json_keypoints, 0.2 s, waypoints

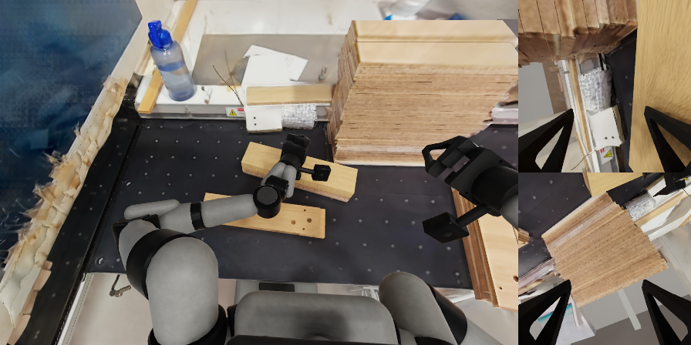R 277 -254 377, 78 1 -63, 31 86 41, 89. L 468 -31 137, 81 -37 -46, -44 13 -89, 89. Camera 43 61 738, 49 4 -87, 5 -100 -2
{"right": {"points": [183.6, -255.2, 452.6, 259.7, -300.5, 355.0, 294.1, -206.8, 399.5]}, "left": {"points": [371.4, 13.3, 192.4, 444.1, -23.5, 88.9, 492.5, -38.1, 185.3]}}

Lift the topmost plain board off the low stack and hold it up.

{"left": {"points": [366.8, 9.8, 163.7, 438.5, -29.8, 60.6, 486.8, -44.2, 157.0]}}
